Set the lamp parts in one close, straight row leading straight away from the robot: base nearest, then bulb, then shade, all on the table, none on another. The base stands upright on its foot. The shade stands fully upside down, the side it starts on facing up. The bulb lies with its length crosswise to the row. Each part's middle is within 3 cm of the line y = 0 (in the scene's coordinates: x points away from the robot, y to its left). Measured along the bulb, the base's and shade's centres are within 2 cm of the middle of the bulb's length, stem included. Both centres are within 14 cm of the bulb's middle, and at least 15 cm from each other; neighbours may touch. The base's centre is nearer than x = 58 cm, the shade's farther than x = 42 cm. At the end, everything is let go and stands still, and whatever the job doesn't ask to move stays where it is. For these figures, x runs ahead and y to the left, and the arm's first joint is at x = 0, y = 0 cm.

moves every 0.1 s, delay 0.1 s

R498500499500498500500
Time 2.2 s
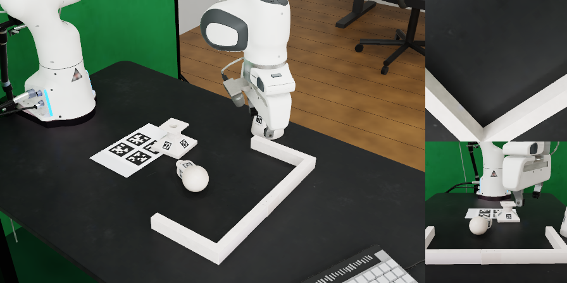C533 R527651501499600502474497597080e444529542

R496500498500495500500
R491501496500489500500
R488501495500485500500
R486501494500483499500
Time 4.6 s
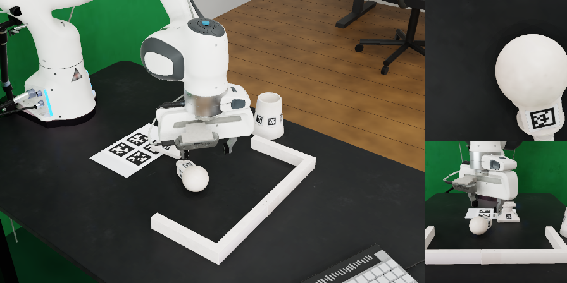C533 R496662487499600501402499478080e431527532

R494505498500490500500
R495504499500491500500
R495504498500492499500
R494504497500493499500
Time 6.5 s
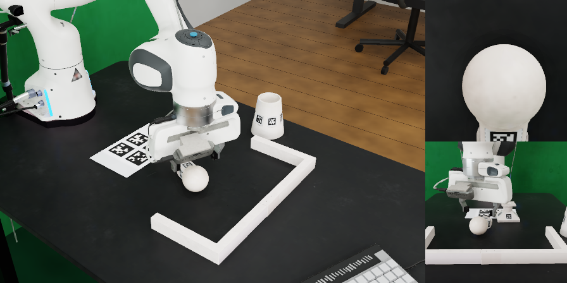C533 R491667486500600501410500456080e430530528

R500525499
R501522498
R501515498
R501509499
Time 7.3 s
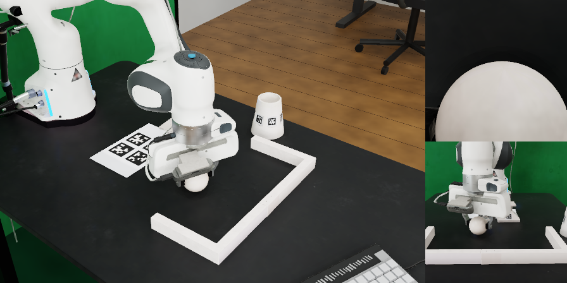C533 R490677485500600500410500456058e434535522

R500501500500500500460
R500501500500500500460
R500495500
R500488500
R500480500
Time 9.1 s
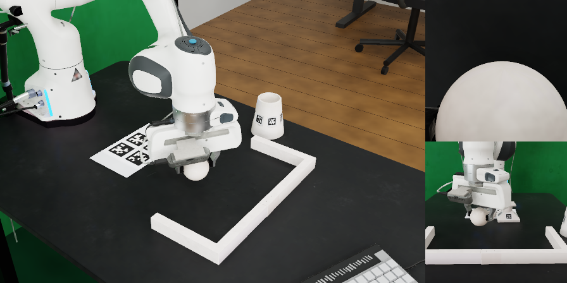C533 R491670487500600501404500473058e432531527

R500499508500520500490
R501500508500520500490
R501500507499520500490
R500500507499520501490
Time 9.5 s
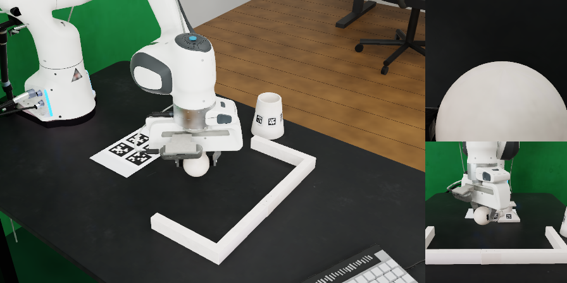C533 R491670490500600501400500506058e434530530

R500500508499520500490
R501500508500519500490
R500501507500519500490
R501501506500520500490
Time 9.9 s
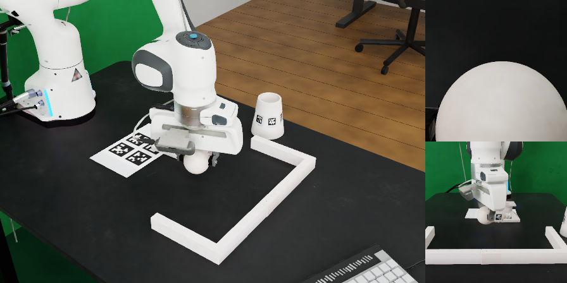C533 R491670493500600501405500531058e435529532

R501501507500520500490
R500502508500520500490
R500506506499517500490
R501509505499513500490
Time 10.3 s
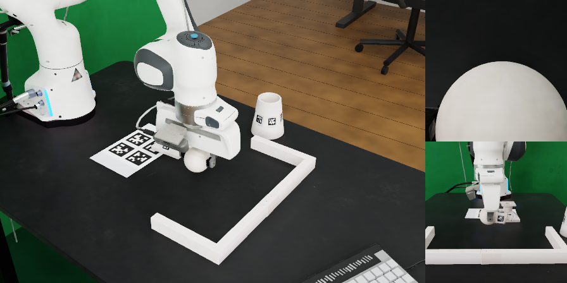C533 R492671495500600501418500557058e437529534

R500509503500508500490
R500508501500503500490
R500506499
R501508500500501500490
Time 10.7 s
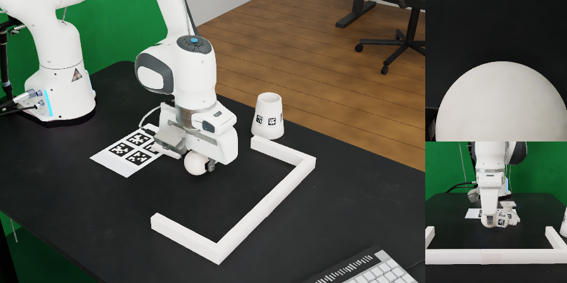C533 R492674497500600501423500564058e440531534

R501508500
R501506499
R500504499
R500504500
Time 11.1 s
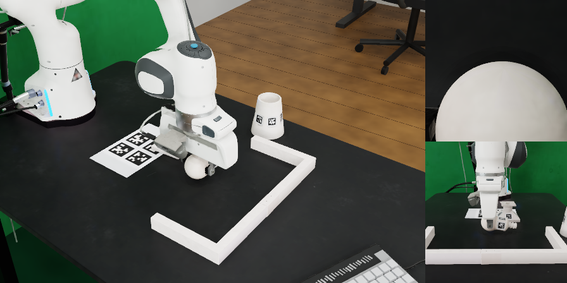C533 R492677497500600501424500565058e441532532

R500503500499501500523
R501502500499501500523
R501501500500500501519
hold
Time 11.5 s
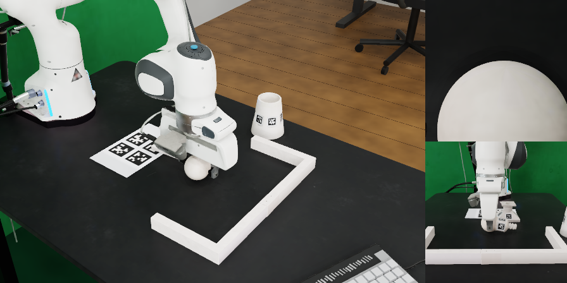C533 R492677497500600500424500566079e442533532

hold
hold
R499497500
R500493500
R499484501
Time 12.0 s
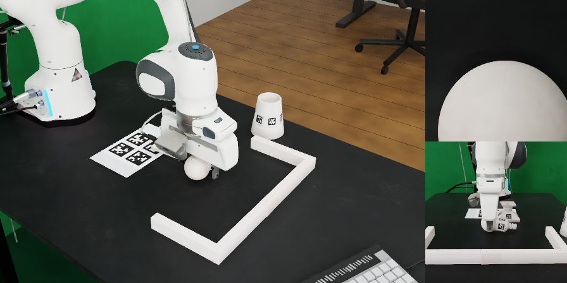C533 R492677496500600501424500565079e441532533

R498477503
R495475509
R493477514500499500500
R490483522500497500500
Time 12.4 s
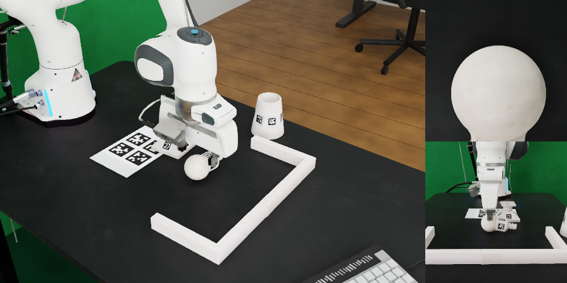C533 R491668498500600500424500565079e437527537

R488487526500497500500
R486491529500497500500
R486493529500497499500
R486495530500497500500
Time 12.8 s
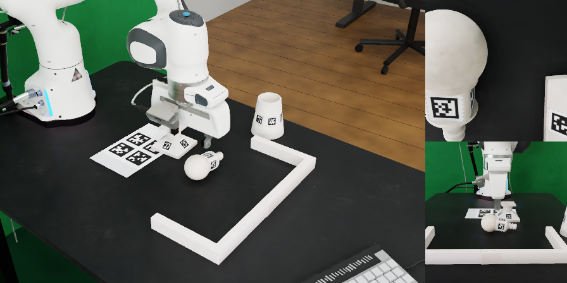C533 R487664508500600500421500562079e431522545

R486496530500497500500
R487498528500497500500
R489499523
R491500518500499500500
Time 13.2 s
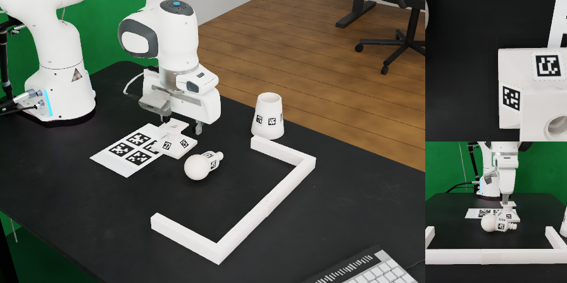C533 R482663520500600500418500558079e428519550

R494501514500498500500
R494501512
R495501510
R496500508
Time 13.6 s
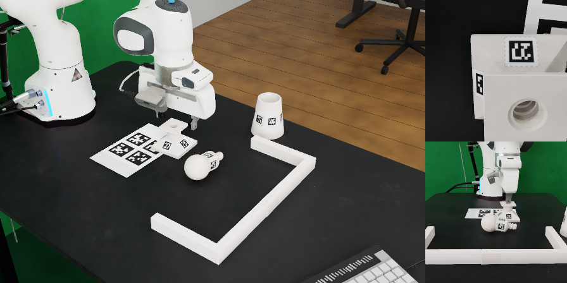C533 R479663525500600500417499556079e427518552

R497500508500499500500
R497500505
R497500505
R497500506
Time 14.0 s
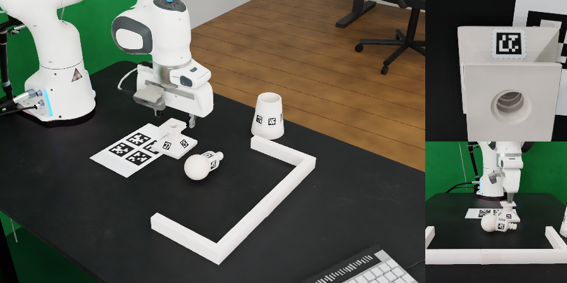C533 R478664528500600501417499556079e427517553

R497500506
R499500504
hold
hold
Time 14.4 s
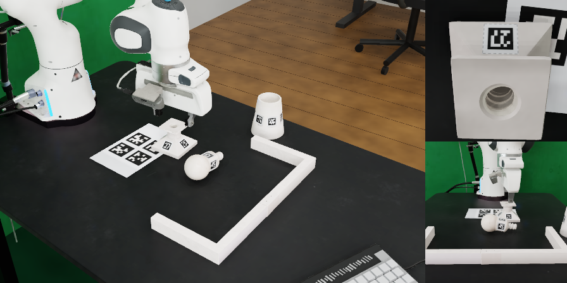C533 R477664529500600501417499555079e427517553

hold
R500504500
R500508500
R500516500500501500500
R501519499
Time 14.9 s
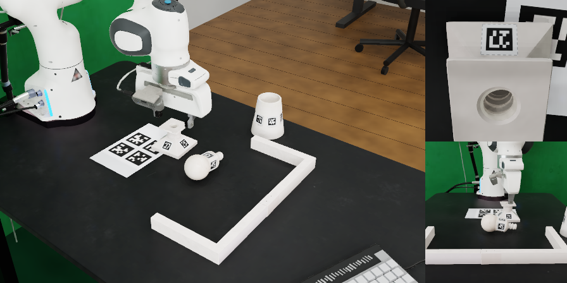C533 R477666530500600500417499556079e428518552

R501515499
R501509499
R501502500500500500460
R501501500500500500460
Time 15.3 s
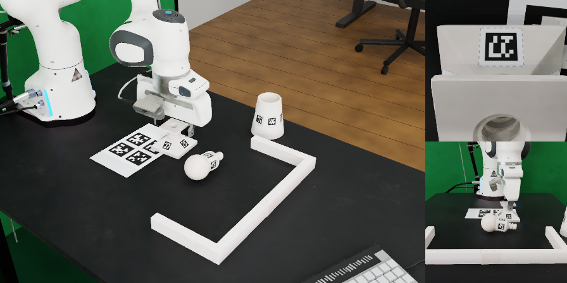C533 R477671529500600500417499556072e434521548

R500500500500501500460
R500501499500501500460
R500501500500500500460
R500500500500500500460
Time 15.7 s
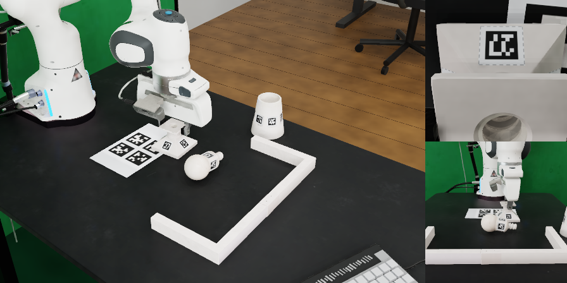C533 R477671529500600500418500557055e434521548

R500494500
R500487500
R499480500
R498477500
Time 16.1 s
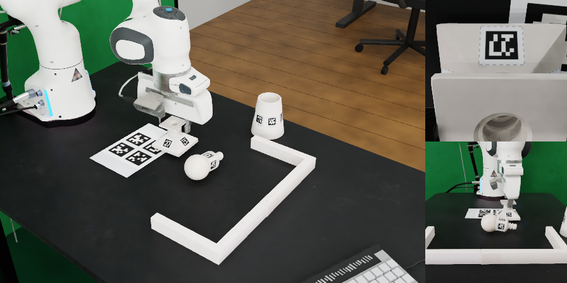C533 R478668529500600500418500557055e431520549

R499487501
R499496501
R499502501
hold
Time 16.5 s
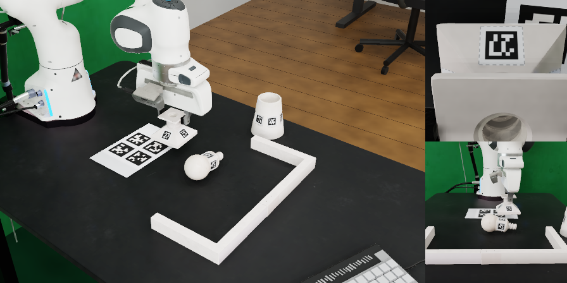C533 R477664530500600501418499557055e426517554

hold
hold
R500498495
R500498491
R500499481500501500490
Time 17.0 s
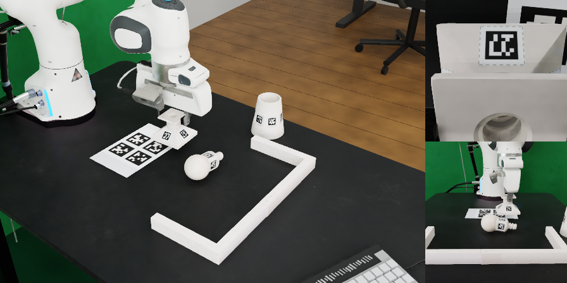C533 R477664529500600500418500557055e426517553

R500501475500503500490
R500502482
R500507488
R501509491
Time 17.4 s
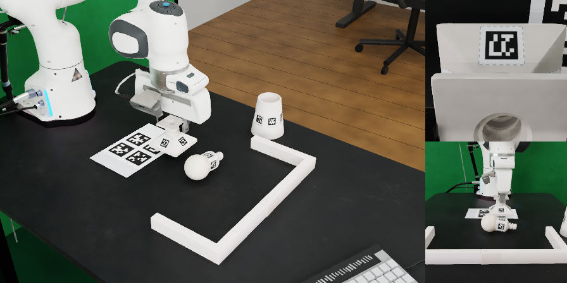C533 R477664521500600500419500559055e427518550

R501510487500501500490
R501507490
R501506497
R500507499
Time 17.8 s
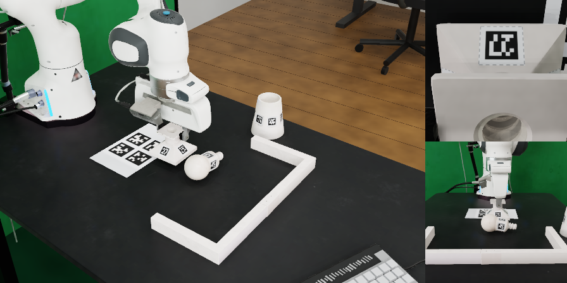C533 R477667517500600500420500560055e429520546

R500509499
R501509498
R502506499
R501505500
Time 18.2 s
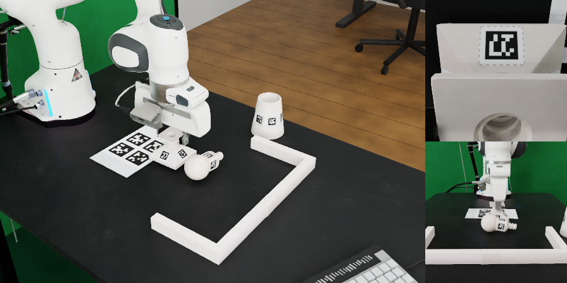C533 R477670516500600500420500560055e432522544

R500505500
R500503500500501500526
R501501500500501500526
R501500500500500500522
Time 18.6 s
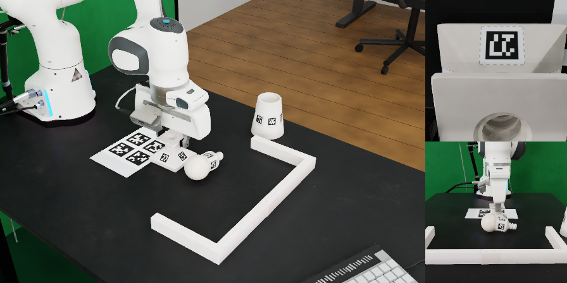C533 R477671516500600500420500560067e433523543

hold
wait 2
R500496500
R500491500
R503482502499500501500
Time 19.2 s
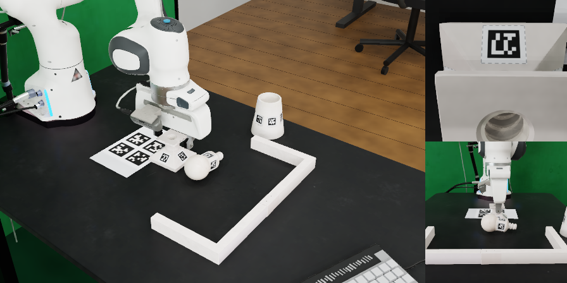C533 R477670516500600500420500560079e432522544

R505477505498499501500
R513477511494498503500
R518479515492498504500
R523483516489497505500
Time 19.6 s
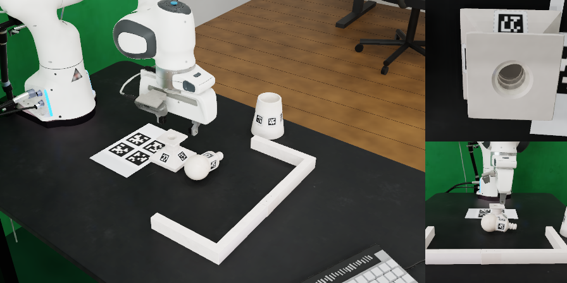C533 R481662519497600495419501558079e427518551

R524484514489497505500
R524485515488497506500
R525485517488497506500
R527487517488497506500
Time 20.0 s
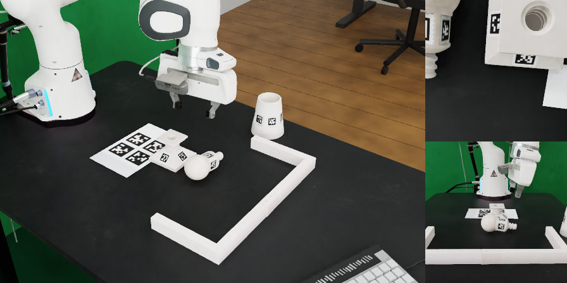C533 R491655526490597479416503553079e427517557

R527490517488496505500
R528496517489496505500
R529499518489497505500
R529501518489497506500
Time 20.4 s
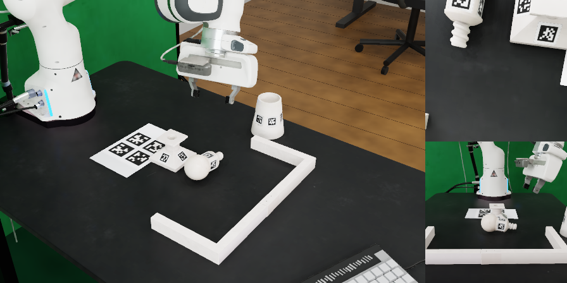C533 R502652533485592463412504548079e432518560

R530500518488497506500
R530500519488497505500
R530499518488496505500
R530501518488496505500
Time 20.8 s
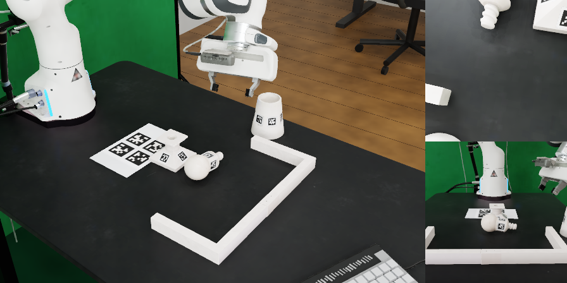C533 R514652541480583448409504542079e443523562

R530501518488497506500
R530503519489497506500
R530503519489497505500
R528503517489497504500
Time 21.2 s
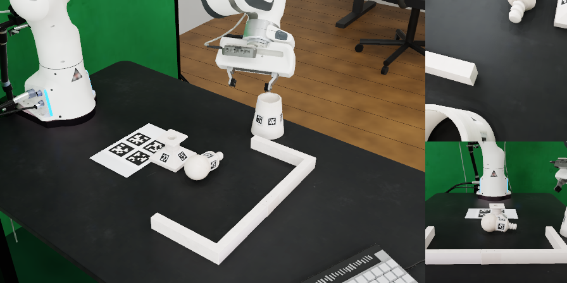C533 R526652548476571434407503536079e455531566

R524503515490497504500
R519502511493498504500
R515502508495498503500
R513501506496499502500
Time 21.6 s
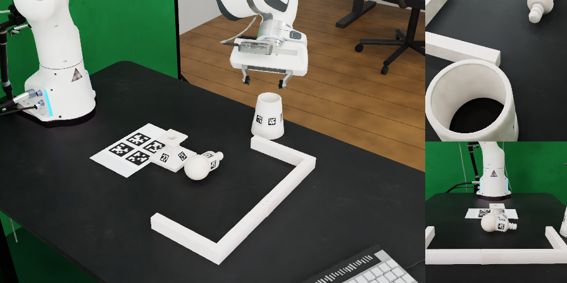C533 R535653554475561425405501532079e464539570

R511501506496499502500
R509501505497499502500
R508501504497499501500
R506501503
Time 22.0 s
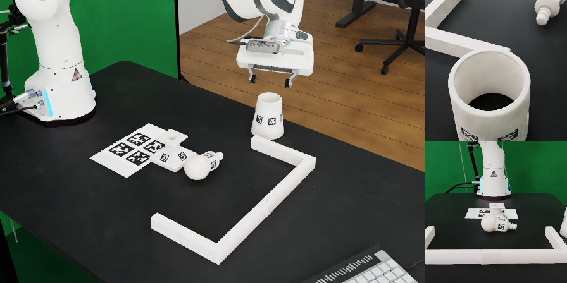C533 R539654556475557422405500531079e467543572

R506501503498499501500
R506501504498499501500
R506501503497499501500
R504501502
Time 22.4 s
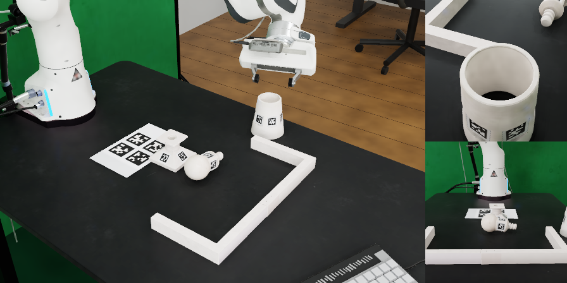C533 R541654558475554420404500529079e469545574

R502500500
hold
hold
hold
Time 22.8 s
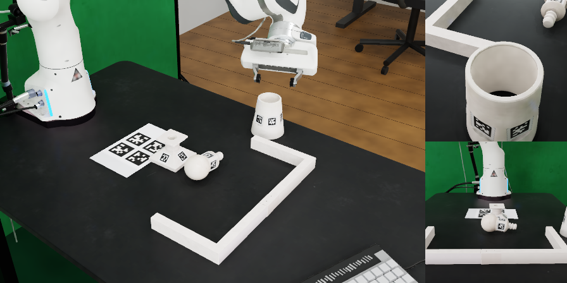C533 R542654558475553419404500529079e470546574

hold
R498503497
R496505494
R494510487
R494512483
R494514481
R495515482
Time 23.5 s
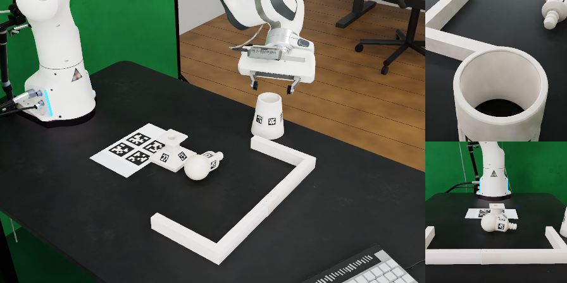C533 R539658552475553419404500529079e470546572

R495514484
R496513485
R497508490
R499505494
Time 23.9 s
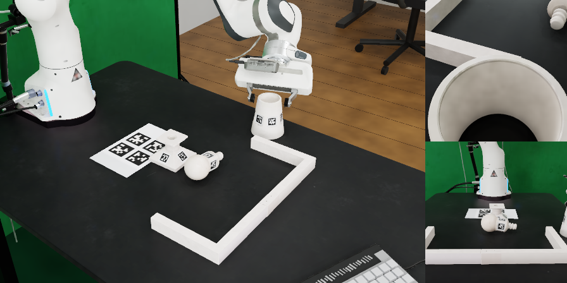C533 R537663546475553419404500529079e471547570

R500502498500500500460
R500501499500500500460
R500501500500500500460
R500501500500500500460
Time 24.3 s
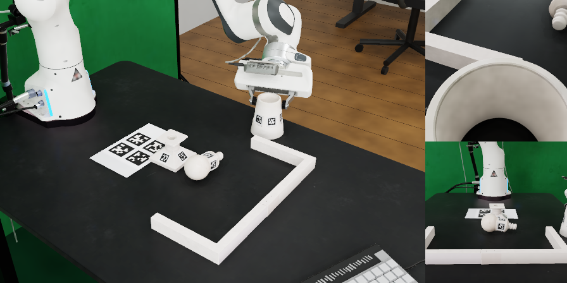C533 R537664545475553419404500529067e471547570

R500501500500500500460
R500494500
R500488500
R500480500
R499477500
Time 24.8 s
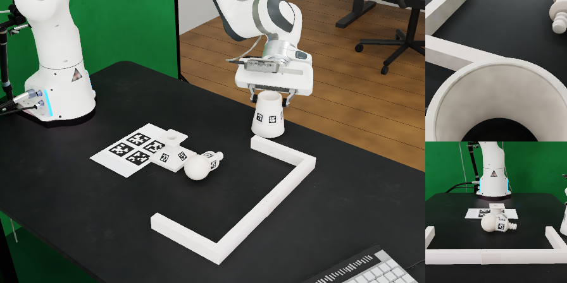C533 R537661545475553419404500529067e470546570

R498487501
R498496501
R498502500
hold
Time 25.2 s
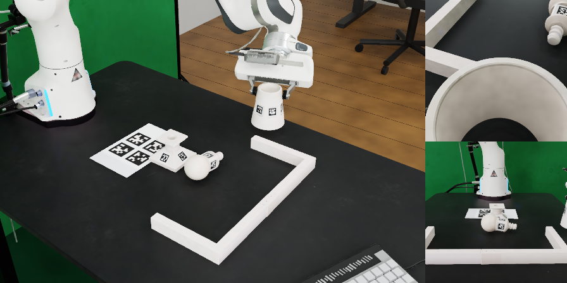C533 R537657545475553419404500529067e468543570

hold
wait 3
R498499501502500500490
R496499501505500499490
R491498502511499498490
